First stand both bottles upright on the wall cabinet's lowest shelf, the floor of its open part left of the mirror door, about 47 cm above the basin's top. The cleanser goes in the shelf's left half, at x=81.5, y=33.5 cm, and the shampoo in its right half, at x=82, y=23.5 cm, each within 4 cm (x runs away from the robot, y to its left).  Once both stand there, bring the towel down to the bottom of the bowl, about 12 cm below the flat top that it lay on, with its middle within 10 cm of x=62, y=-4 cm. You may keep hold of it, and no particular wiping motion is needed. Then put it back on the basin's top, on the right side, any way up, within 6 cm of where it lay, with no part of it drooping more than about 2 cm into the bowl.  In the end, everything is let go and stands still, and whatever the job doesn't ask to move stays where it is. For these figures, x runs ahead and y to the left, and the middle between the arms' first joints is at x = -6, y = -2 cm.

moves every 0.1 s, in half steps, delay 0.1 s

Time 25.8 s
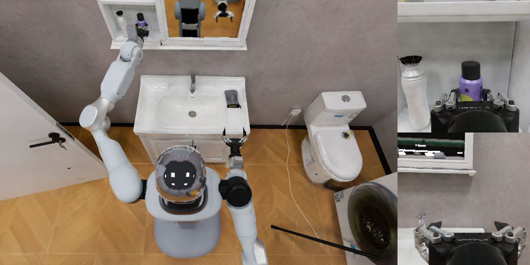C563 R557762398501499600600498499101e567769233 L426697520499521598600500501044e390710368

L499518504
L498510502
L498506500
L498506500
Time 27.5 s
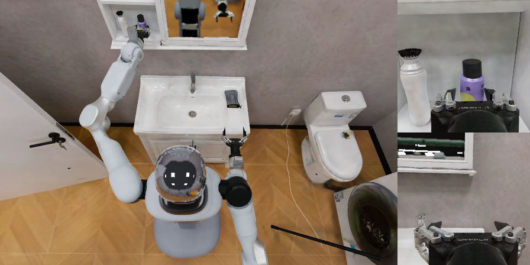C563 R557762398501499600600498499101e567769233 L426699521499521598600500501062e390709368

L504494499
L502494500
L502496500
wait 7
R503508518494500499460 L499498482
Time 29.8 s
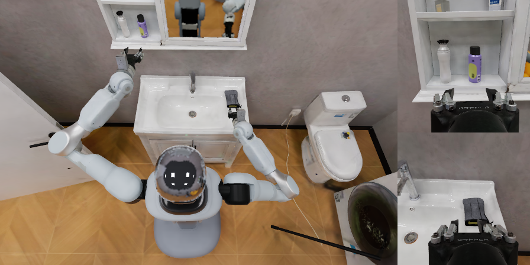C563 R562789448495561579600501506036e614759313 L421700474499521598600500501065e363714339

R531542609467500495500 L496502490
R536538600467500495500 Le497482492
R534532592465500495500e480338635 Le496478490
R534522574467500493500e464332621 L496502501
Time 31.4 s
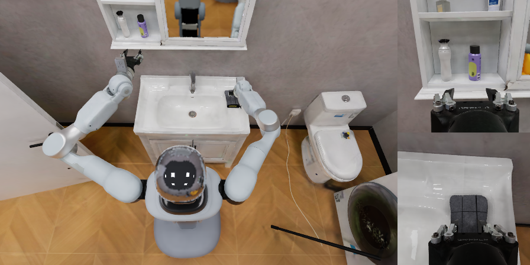C563 R569817491495587549600501508036e589719371 L421700473499521598600500501065e361710336

hold
hold
R505506505
R510512511500502500500
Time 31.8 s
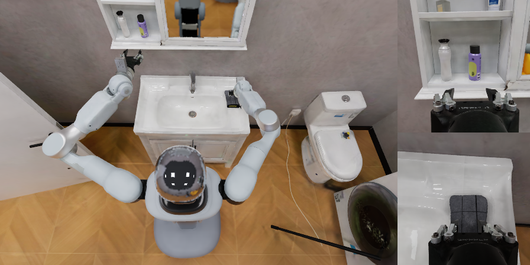C563 R569817492495587549600501508036e589719371 L421700473499521598600500501065e361709336

R511522506
R508532501
R504534497e483502509
R502532498e481498511
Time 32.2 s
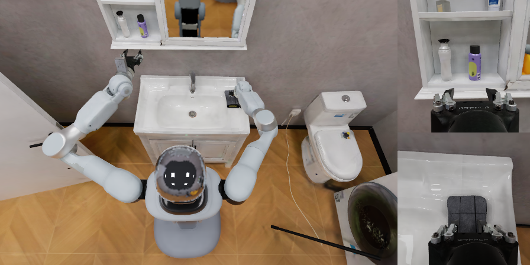C563 R570820493495587549600502507036e587721372 L421700473499521598600500501065e361709336

R506526499
R506520501
R504520497
R501518496
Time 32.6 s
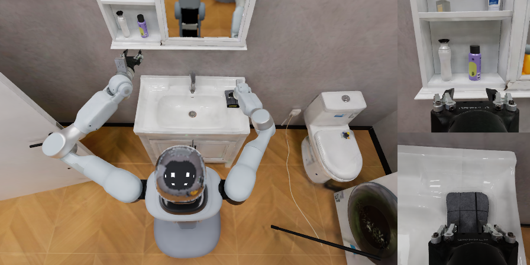C563 R570825493495587549600501507036e584721373 L421700473499521598600500501065e361709336

R502510498
R502508498e494494503
R502506498e496492503
R504502497
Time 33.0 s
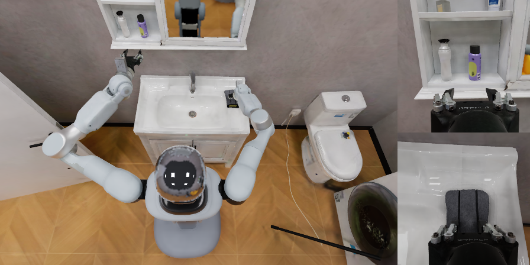C563 R570827493495587549600502507036e583722374 L421700473499521598600500501065e361709336

hold
hold
hold
hold
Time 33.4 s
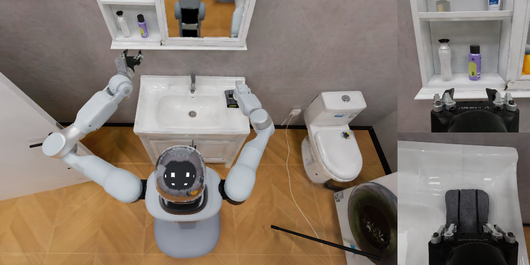C563 R570827493495587549600501507036e583721374 L421700473499521598600500501065e361709336

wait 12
R500506500
R500510500
R500508500500500500464
R498506500500500498464
R496504501500500498470
R496504501500500500470
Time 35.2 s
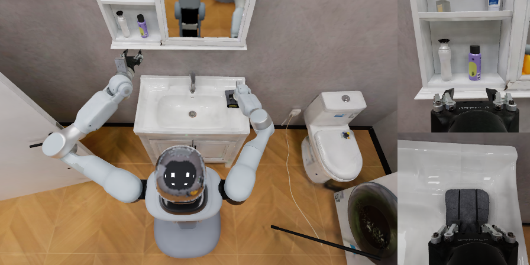C563 R571827493496587549600501507031e583722374 L421700473499521598600500501065e361709336

R498504500500500500470
hold
hold
hold
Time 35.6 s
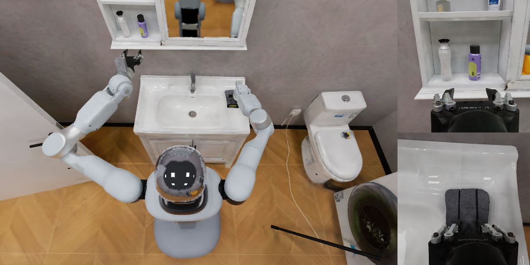C563 R570828493496587549600501507031e582722374 L421700473499521598600500501065e361709336

hold
R495478497
R493456495
R466432489
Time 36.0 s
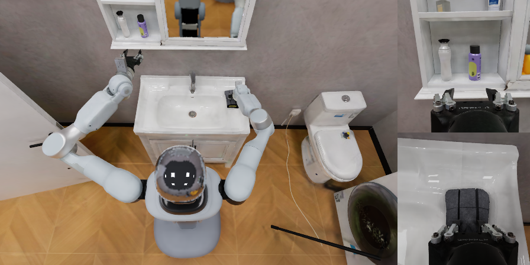C563 R570826492496587548600500507031e583720374 L421700473499521598600500501065e361709336

R443422483
R402452467
R380482460496496503490
R375508453492496501490e474484514
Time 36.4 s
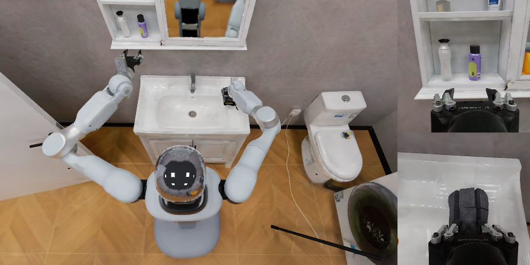C563 R558815488497587549600500505031e587713372 L421700473499521598600500501065e361709336

R378512458494498501490e465490520
R381522466
R387536465496498501490
R394554466
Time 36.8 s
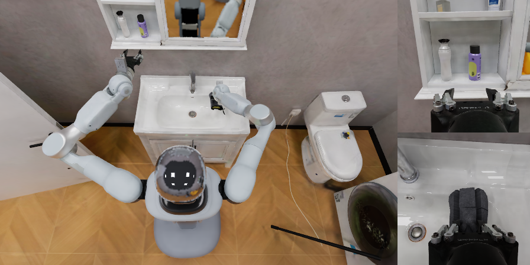C563 R535819480497589546600501506031e580713376 L421700473499521598600500501065e361709336

R401564473
R414582479
R423590484
R437588487500500498473
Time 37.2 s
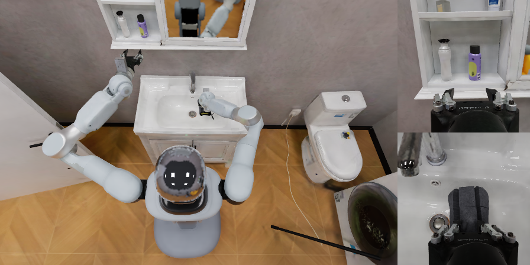C563 R515833475495589544600502507027e568721380 L421700473499521598600500501065e361709336

R446580492500500498477e443574501
R461564498500502500478e459566494
R473554496500502502479
R484544500
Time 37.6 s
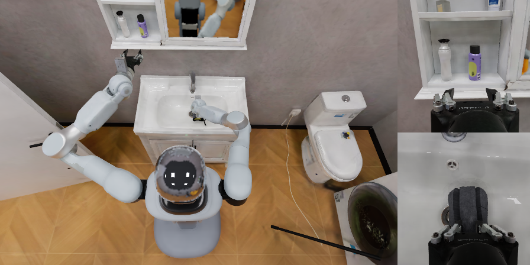C563 R504848473496590544600501507023e558734380 L421700473499521598600500501065e361709336

R488544502
R494542503
R498540502
R503520504e487526492
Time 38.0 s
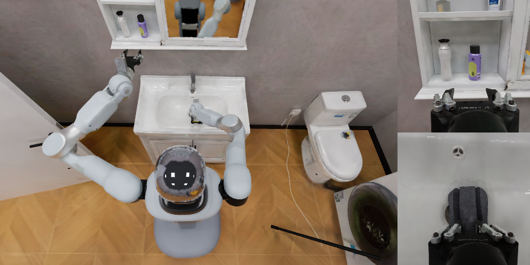C563 R501857473495589545600501507023e552740379 L421700473499521598600500501065e361709336

R504510499e497516494
R501506496
R503506495
R501506496
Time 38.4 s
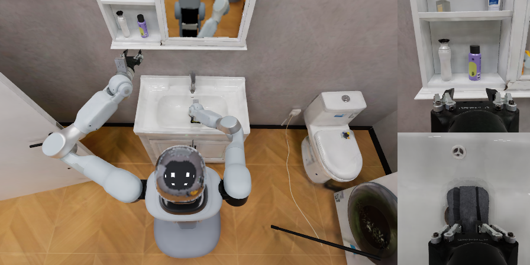C563 R501858474496589546600501507023e551743378 L421700473499521598600500501065e361709336

R501506496
R501504496
R501504496
R499502496
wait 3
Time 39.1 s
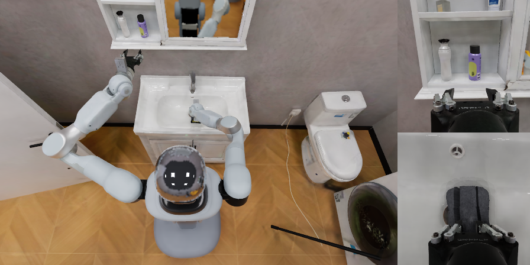C563 R502858474496589545600501507023e551743378 L421700473499521598600500501065e361709336

hold
R502480500
R504460499
R518424509
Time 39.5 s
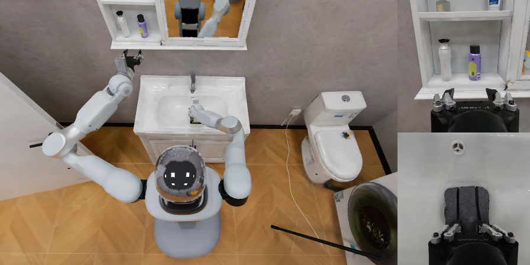C563 R502857471496590544600501507023e554740379 L421700473499521598600500501065e361709336

R525398516
R542386524
R552388522e574448495
R564394522e573454489
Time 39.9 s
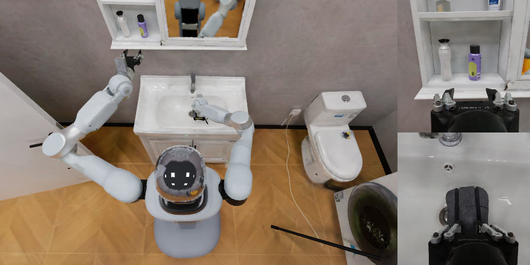C563 R511839473496590543600500508023e566730379 L421700473499521598600500501065e361709336

R566396524
R573404529
R582410534
R595426538
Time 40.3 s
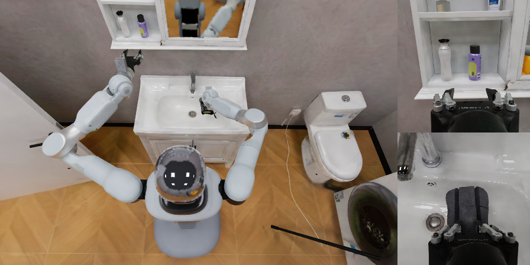C563 R523824475496590543600501508023e578722376 L421700473499521598600500501065e361709336

R602434543506502499490
R608452546508504499490
R613462549508504501490
R615476551506502499490e517476491
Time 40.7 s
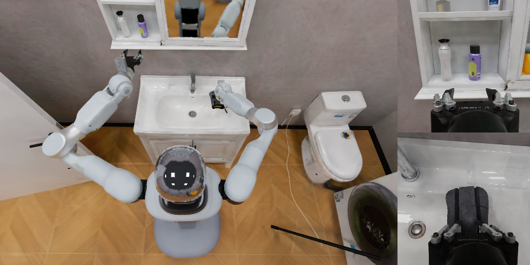C563 R542815481495589545600501508023e586717373 L421700473499521598600500501065e361709336

R619480552506502499490e508478497
R609482550508504497490
R594486544508504499490
R570504536506502499490
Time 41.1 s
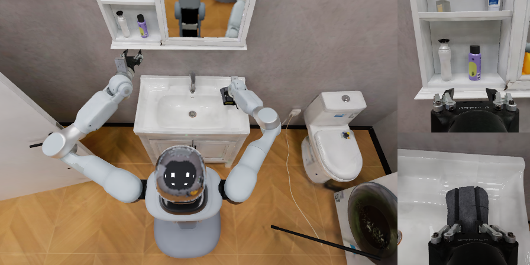C563 R563814490494588548600502508023e588716372 L421700473499521598600500501065e361709336

R561522529
R538536522
R521540521e468520517
R513538516e470516515
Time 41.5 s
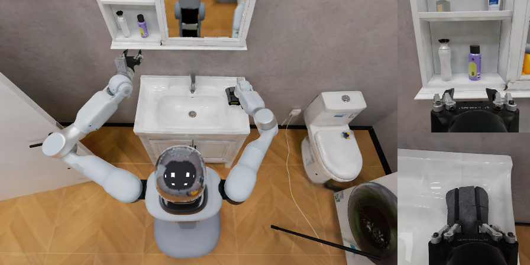C563 R571821492495588548600502507023e586719373 L421700473499521598600500501065e361709336

R512530514
R508508513
R506494511
R504486514
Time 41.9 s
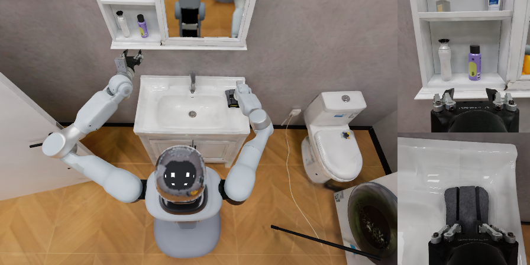C563 R572828492496588547600501507023e582723374 L421700473499521598600500501065e361709336

R504486514
R502486512
R499490508
R501492506
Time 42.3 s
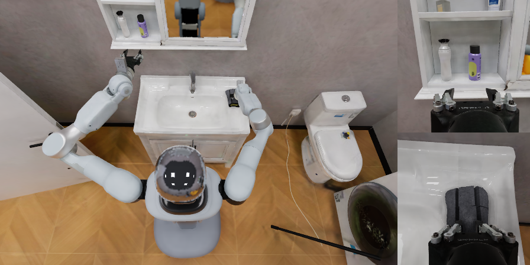C563 R572827494496587548600501507023e582722374 L421700473499521598600500501065e361709336

R501496504
hold
R500498502500500500520
R500498500500500500520
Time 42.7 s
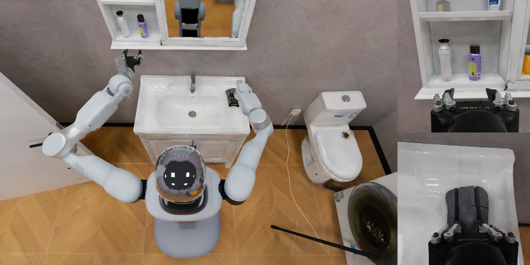C563 R572826494496587549600501507025e581722375 L421700473499521598600500501065e361709336

R500500500500500500517
R500500498500500500506
hold
hold
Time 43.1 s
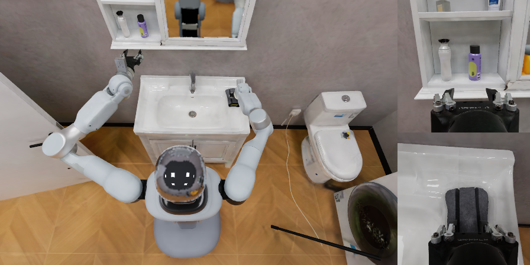C563 R572826494496587549600501507041e581722375 L421700473499521598600500501065e361709336

hold
hold
hold
hold
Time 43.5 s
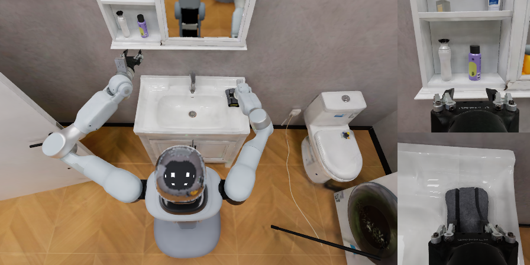C563 R572826494496587549600501507041e582722375 L421700473499521598600500501065e361709336

hold
R500482500
R500464500
R499440496
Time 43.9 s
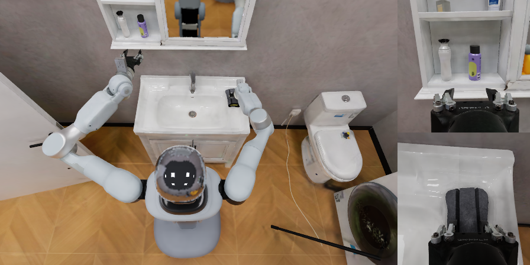C563 R572824494496587549600500507041e583720374 L421700473499521598600500501065e361709336

R499430492
R498430476
R498434460
R495450454e544436469
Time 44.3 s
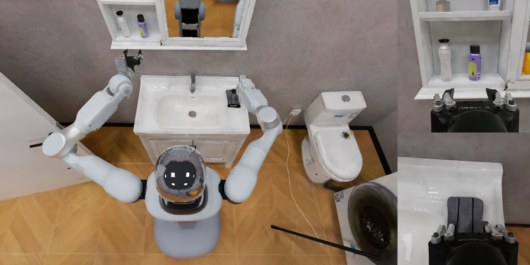C563 R574810489497587549600500506042e591710370 L421700473499521598600500501065e361709336

R492460459e530442473
R496480474
R500494490
hold
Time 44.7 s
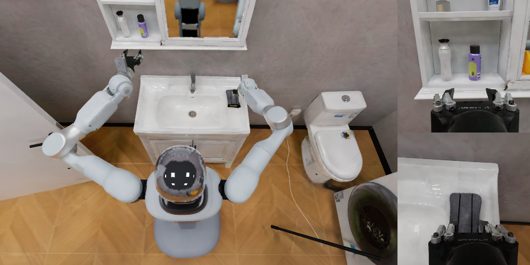C563 R573805484496587549600501507042e596703366 L421700473499521598600500501065e361709336

hold
hold
hold
hold
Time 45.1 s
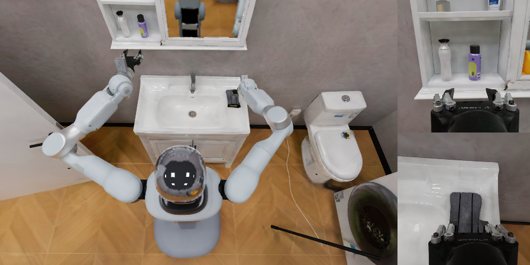C563 R573805484496587549600501507042e596703366 L421700473499521598600500501065e361709336

hold
hold
hold
hold
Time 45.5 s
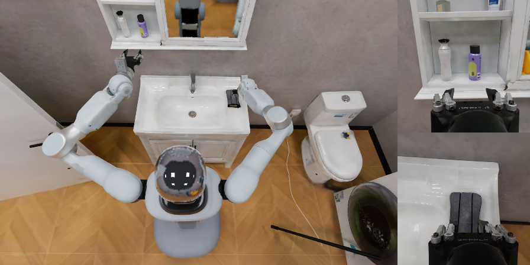C563 R573805484496587549600501507042e596703366 L421700473499521598600500501065e361709336

hold
hold
hold
hold
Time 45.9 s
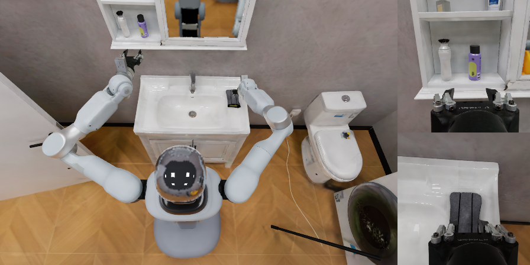C563 R573805484496587549600501507042e596703366 L421700473499521598600500501065e361709336

done
